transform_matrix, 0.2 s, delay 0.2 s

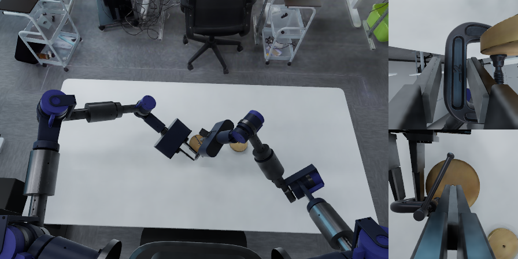R 475 -15 192, 31 36 -88, 86 -51 9, 0. L 430 22 116, -43 -76 -49, 83 -54 11, 23. Camera 17 15 1236, 44 1 -90, 5 -100 1
right matrix: 0.410 0.858 0.310 0.475 0.784 -0.505 0.362 -0.015 0.467 0.095 -0.879 0.192; gripper: 0.000
left matrix: 0.355 0.831 -0.428 0.430 0.362 -0.544 -0.757 0.022 -0.862 0.114 -0.494 0.116; gripper: 0.023

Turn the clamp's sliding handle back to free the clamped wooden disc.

right matrix: 0.402 0.862 0.310 0.478 0.788 -0.498 0.363 0.006 0.467 0.098 -0.879 0.194
left matrix: 0.351 0.830 -0.433 0.427 0.358 -0.546 -0.757 0.022 -0.865 0.111 -0.489 0.113; gripper: 0.000
